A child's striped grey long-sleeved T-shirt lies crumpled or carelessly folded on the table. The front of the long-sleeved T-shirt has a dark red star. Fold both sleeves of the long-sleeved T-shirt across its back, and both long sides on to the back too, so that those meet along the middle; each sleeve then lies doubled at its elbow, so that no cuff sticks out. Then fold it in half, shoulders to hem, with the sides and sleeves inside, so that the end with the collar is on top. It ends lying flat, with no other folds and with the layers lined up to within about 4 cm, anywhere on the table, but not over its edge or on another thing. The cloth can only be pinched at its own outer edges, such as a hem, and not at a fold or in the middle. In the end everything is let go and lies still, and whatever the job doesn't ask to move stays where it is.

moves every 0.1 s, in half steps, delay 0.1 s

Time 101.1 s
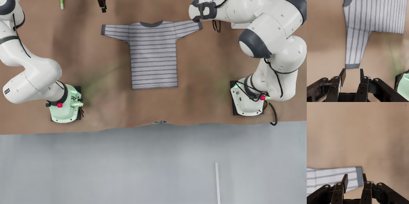C580 R570807436498598518600501508037e595668338 L430798438504585447507447415036e344722392

R504504498 L498496503
R504504498 L498498503
R503504499 L497498505
L498498503
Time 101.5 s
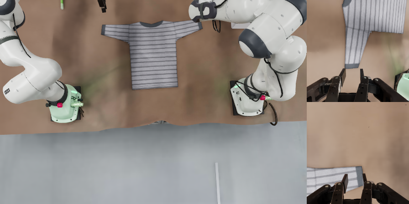C580 R570807435498599517600501509037e595668338 L430798438504585447506447415036e344722392

L498500503
hold
hold
L502492504503500502500e501488498
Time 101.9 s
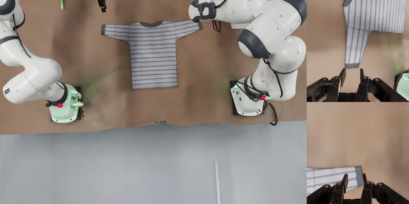C580 R570808435499599517600500509037e594668338 L430798438504585447507447415036e344722392

L507468511507494500500e494470491
L515432518515484498500e485444479
L522390525523474493500e472410462
L527352521531464491500e459374440
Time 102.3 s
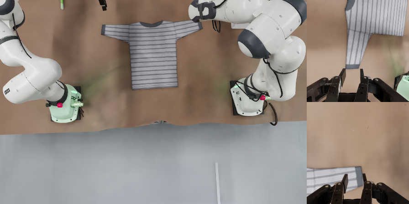C580 R570807435499599517600500509037e594668338 L433791441509587452511451414036e342717390

L526330507536458491500e453344415
L525328485535450496500e454320390
L529346464535446500500e470308367
L533380445532440505500e493304349
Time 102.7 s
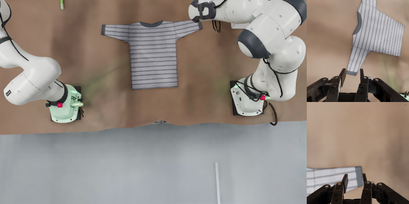C580 R570807435499599517600500509037e594668338 L442762445526592471529464411036e339699380

L533426434527434509500e521308335
L526482429522428513500e552318326
L512540435516422519500e585334325
L490598447512416523500e619354331
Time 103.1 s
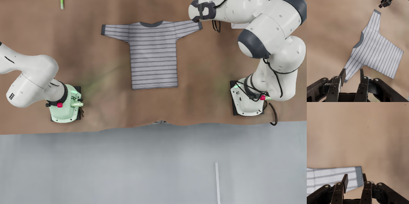C580 R570807435499599517600500509037e594668338 L453747435533594492557473422036e342677361

L462646463508410526500e648378344
L428682480506406529500e672404363
L393702496505404531500e686432386
L363708506506406532500e691458412
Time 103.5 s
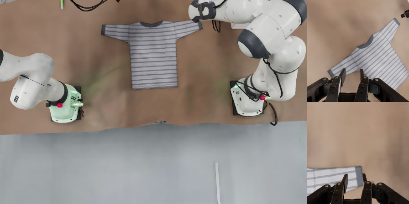C580 R570807435499599517600500509037e594668338 L451765427525597505586480453036e358662343

L341700511509410531500e684480439
L331682512510418530500e669498460
L334654512508428526500e645510480
L355618512508442521500e619516493
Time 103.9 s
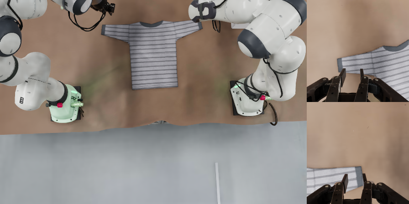C580 R570807435499599517600500509037e594668338 L433791425508599513599493489036e378658334

L387578516508456514500e585514498
L421546518506470509500e554512500
L446524519507480504500
L459514517506486501500
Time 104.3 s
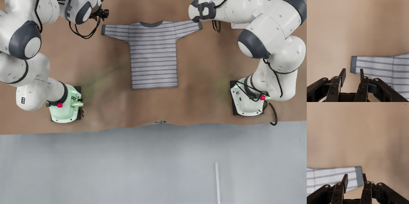C580 R570807435499599517600500509037e594668338 L424800425500599515600500503036e388659333

L462512517504488500500
L463512515504490500500
L463512515504490500500
L467512513504490500500
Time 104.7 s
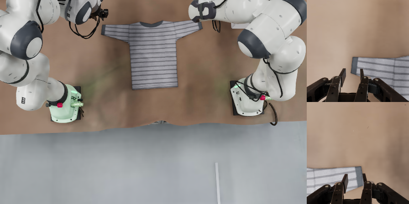C580 R570807435499599517600500509037e594668338 L422800426500599516600499505036e389660333

L474510508502494501500
L486506503
L496502502
hold
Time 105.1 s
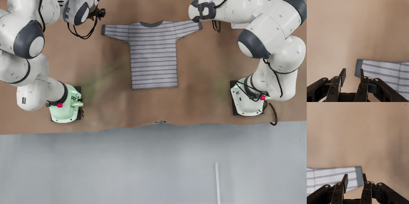C580 R570807435499599517600500509037e594668338 L419801427499599517600500509036e390660334

L503498502
L502498501
L501496503
L501496503
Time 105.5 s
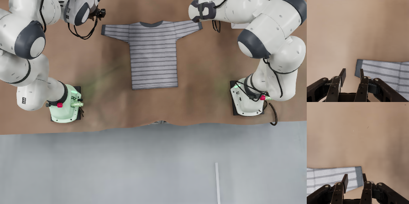C580 R570807435499599517600500509037e594668338 L419802427499599517600500508036e391660334

L501496503
L501496503
L502496501
L502496501
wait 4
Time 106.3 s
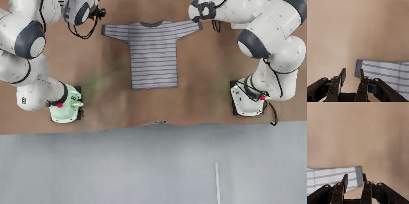C580 R570807435499599517600500509037e594668338 L419801427499598517600500508036e391660334

hold
R505518499499498502500 L504526500500506500500
R514536497499494502500 L509554501500514500500
R518552497500490500500 L509578505501520503500
R523556500503488499500 L499592509503520507500
R522546502504490498500 L494580510504514509500
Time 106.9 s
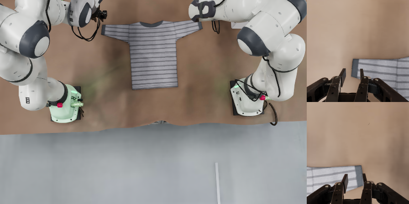C580 R571812434496599515599502510037e594669341 L422808427504599517600496499036e396662337

R521546501505490496500 L495572511502510508500
R518542501505490496500 L500560512501508505500
R515540502505490496500 L503552511502508504500
R513540501505492496500 L499548509501506503500
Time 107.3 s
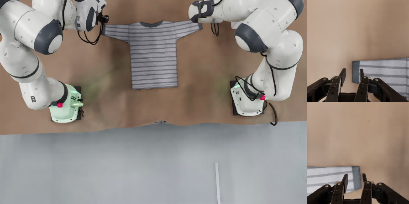C580 R572817434495599515599502513037e593671345 L422816427502599517600499494036e403667342

R512536503505494496500 L497542505
R510534503505496496500 L497538505
R509526505505496496500 L498530503
R508526507505496496500 L498530503
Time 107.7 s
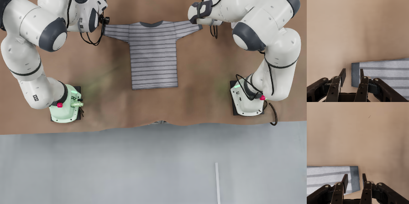C580 R573821433496599515599502514037e592672347 L422820428503599516600499492036e405669345

R506526509504496498500 L496530502
R505528510504496498500 L496532502
R505526510502496497500 L496532502
R504522512503496495500 L496526502
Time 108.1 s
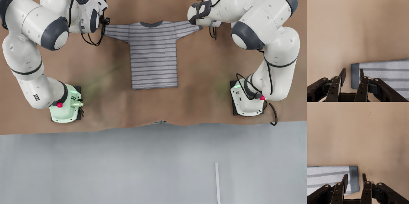C580 R574823433495599515599503514037e591673348 L422822428503599516600499492036e405670347

R503518511505496496500 L496522502
R502516508505496496500 L497518501
R502514508504496498500 L497516501
R504512509504496498500 L497516501
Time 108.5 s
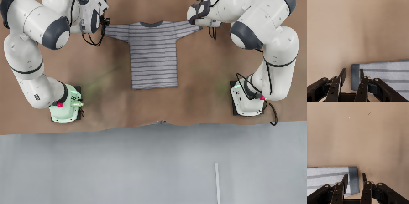C580 R573824433496599515599502514037e590674349 L422823428502599516600499492036e406671348

R505512510504496498500 L496516500
R505512508 L496514500
R503508507 L497512501
R501506503 L499506502
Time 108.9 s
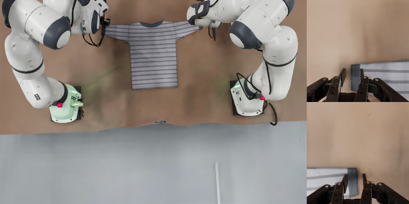C580 R574825434496599517599501515037e589675349 L421825428502599517600500492036e407671349

hold
hold
L500496500
L501496498
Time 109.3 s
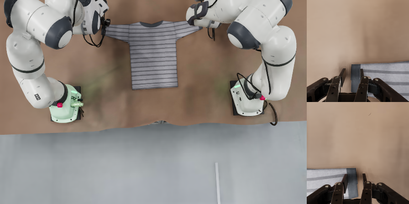C580 R574826435497598517599501516037e588676350 L421825428501599517600500492036e408672349

L499496497
L499496497
R499496497 L499496497
R499496497 L499496497
R499496497 L499496497
R499496497 L499496497
R499496497 L499496497
R499496497 L499496497
R499496497 L499496497
R499496497 L499496497
R499496497 L499496497
L499496497
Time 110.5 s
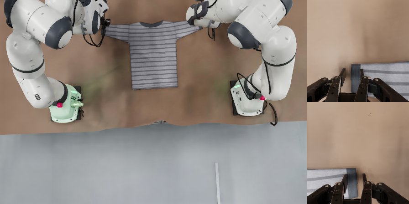C580 R574825435497598517599501515037e589676350 L421825428501599517600500492036e408672349

L499496497
L499496497
L501496498
R504500498 L502498497
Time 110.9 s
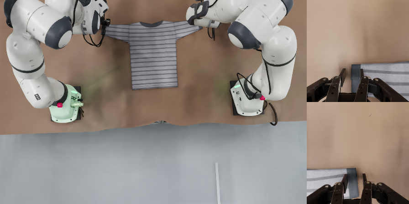C580 R574825435496598517599501515037e589675350 L421825429501599517600500493036e408672349

R504502498 L500498496
R504502498 L500500496
R504502498 L500500496
R504500498 L499500495
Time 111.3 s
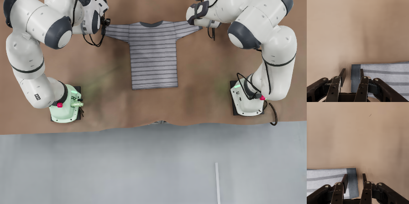C580 R574825435496598517599501515037e589675350 L421825429502598517600500493036e407672349

L499500495
L500500496
hold
hold
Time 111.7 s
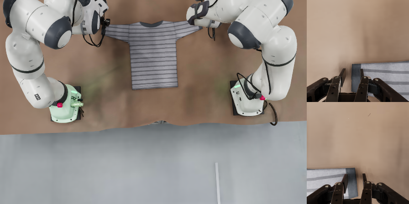C580 R574825435496598517599501515037e589675350 L421825428502599517600500493036e407672349

hold
hold
hold
hold
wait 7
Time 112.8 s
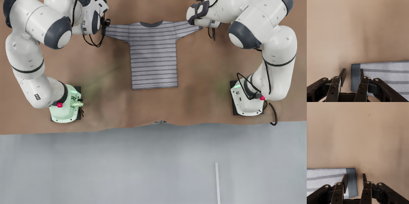C580 R574825434496598517599501515037e589675349 L421825428502599517600500492036e407672349

hold
hold
hold
hold
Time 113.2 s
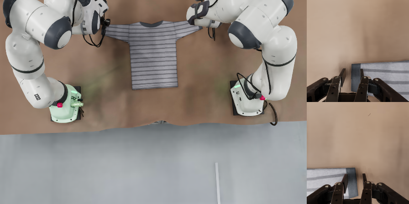C580 R574825434496598517599501515037e589675349 L421825428502599517600500492036e407672349

hold
hold
hold
R498500499501500498464 L500500500502500501464
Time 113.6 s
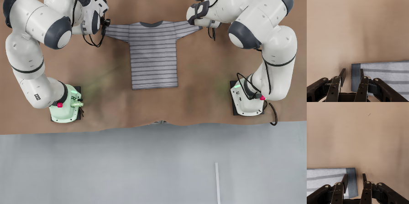C580 R574825434496598517599501515037e589675349 L421825428502599517600500492036e407672349

R498500499501500498464 L500500500502500501464
R498502499500500500466 L500502500500500500466
R498502499500502500483 L499502502500498500483
R500502500500502500488 L499500502500498500489
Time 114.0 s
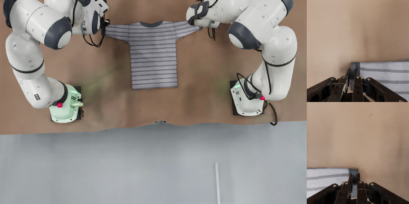C580 R574825434496598517599501516012e589675349 L422825428502599517600500492012e407672348

R500502500500502500488 L499500502502498501489
R500502500500502500488 L504480500507498500489
R499500502 L511458497514496499490
R499498502 L522432495523494500490
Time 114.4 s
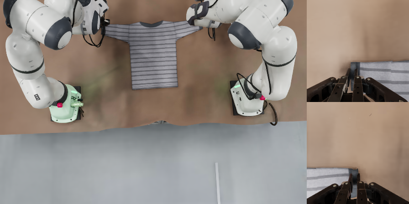C580 R574825434497598517599501516012e589675349 L421823429501598519600500493012e408671346

R499496502 L528412489527494498490
R499496502 L531410484528496496490
R499494502 L539410482522496495490
R497494501 L544412482518494494490
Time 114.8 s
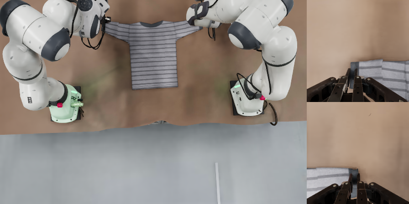C580 R574825434497598517599501516012e589675349 L425811427500595531600502496012e408667334

R497494501 L546418490515494495490
R498496499 L555420491509496496490
R498496499 L561422495505496499490
R498496499498500503490 L561424504504496500490
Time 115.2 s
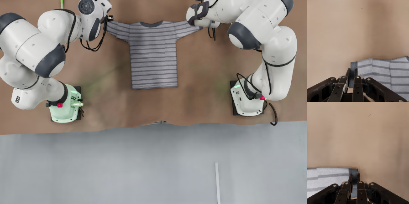C580 R574824435497598517599501516012e589675349 L432801423501594535600500499012e406664321

R498496499498500511490 L572424513507494504490
R498498499500500516490 L580422523509494508490
R498498499499500521490 L580422530513494513490
R500498504501500526490 L586422536516494517490
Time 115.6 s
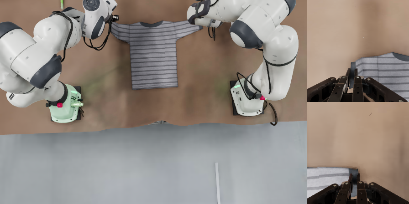C580 R573824434492598515599505515012e592674351 L442795419501595531600499502012e406664313

R500496507502500527490 L590426536515494521490
R500496507503500525490 L589430535515496521490
R498496508503500518490 L596442535516498524490
R496498507503500514490 L603454534515498525490
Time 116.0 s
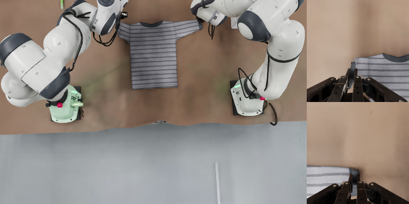C580 R574824434482597515598516515012e597672355 L451788419495595531600504504012e412668307

R492502502501500510490 L599464534515500525490
R491506499502500508490 L600476539513500529490
R493508500501500505490 L601484542512500531490
R493506503 L598492543511500528490
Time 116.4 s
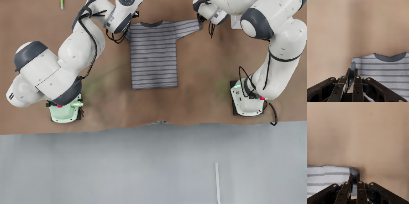C580 R574823434478596515597520516012e599671356 L466785419484594532599515504012e422675304

R497504505 L601504542511500528490
R499502509 L603516539510502530490
R499502509 L599524537510502530490
R498502508 L600536535510502530490
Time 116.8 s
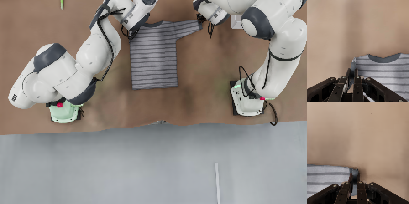C580 R573824433476596515596521516012e600672356 L477785421476592532597524504012e430682306

R499502506 L599548534510502530490
R500504504 L592552533508502529490
R501504503 L588566532508502529490
R502506501 L582574531507502527490
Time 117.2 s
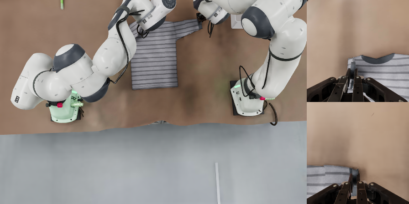C580 R573823434476596516596522516012e600672357 L488789422466588532594534504012e439694310

R502506501 L575578527506502525490
R502506501 L557566525506504520490
R502506501 L543564521506504518490
R502506501 L535562516505504515490
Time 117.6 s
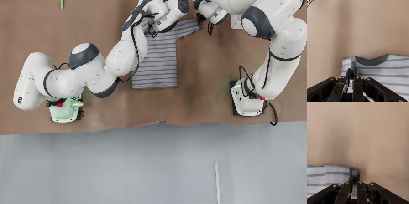C580 R573823434476596516596521516012e600672357 L497798424458584533590543504012e446706317

R502504501 L530560511504502512490
L526558511503502511490
L524556510504502509490
L522552511504502509490
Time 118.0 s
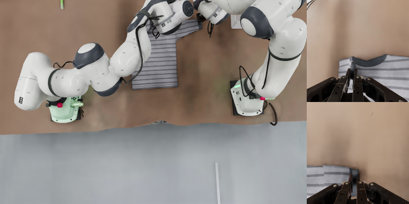C580 R573824434477596516597521516012e599672357 L499802424455583534589546505012e448711319

L520552510502504508490
L519550507502504508490
L519552507502502508490
L517548506502502508490
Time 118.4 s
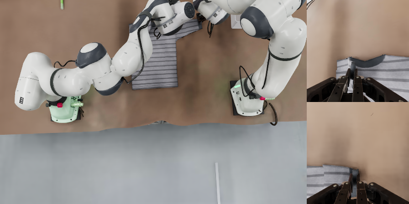C580 R573824435477596516597521516011e599672357 L500805425454582534588547505012e449714321

L516544508502502508490
L514540508503504507490
L512536507503504507490
L511536505501502505490
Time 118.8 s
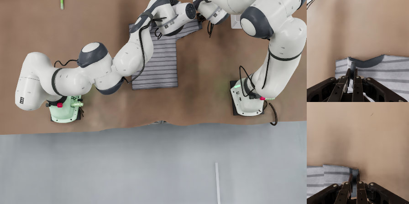C580 R573824435477596516597521516011e599672357 L500806425453582534587548505012e449716322

L511534505501502505490
L513530506
L513520506
L512508503
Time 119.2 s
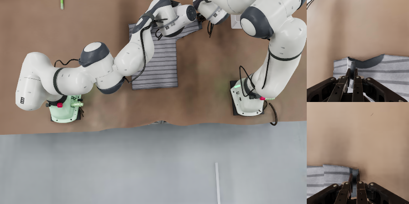C580 R573824435477596516597521516011e599672357 L500810425452581534586550505012e450718323

L507498500
L504492498
L501492498
L497492498
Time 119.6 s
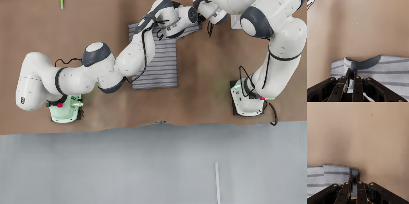C580 R573824434477596516597521516011e599672357 L502811426451580535586551504012e450721324

L497494498
L497494498
L498494496
L498494496
L496496495
L496496495
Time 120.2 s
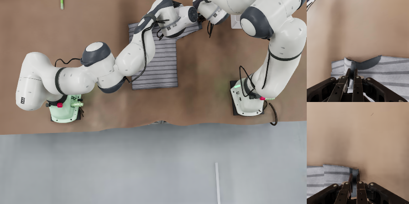C580 R573824434477596516597521515011e599672357 L502810426451580535586550504012e450721324

L496498495
L496500495
L495502497
L495504497
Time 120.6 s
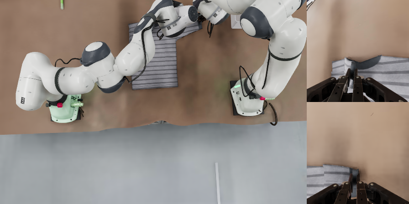C580 R573824435477596516597521515011e599672357 L502810426452580535586550504012e450720324

L498502496
L500502496
L500502496
L502502497
